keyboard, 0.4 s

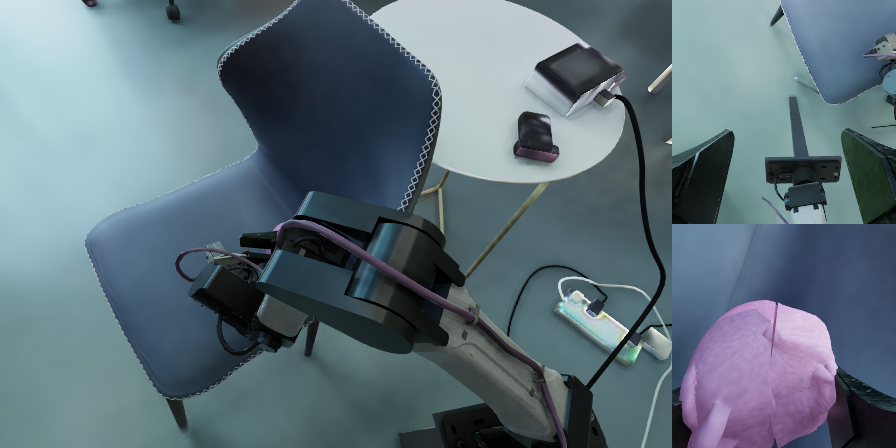R -16 646 323, 10 39 91, 1 -92 40, 64. L -378 263 182, -8 89 45, 98 -1 18, 87. Camera 1162, 7 87 49, 100 -8 0

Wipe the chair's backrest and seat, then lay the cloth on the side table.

R> a54 f6 w21 k5 e2 j19 x6
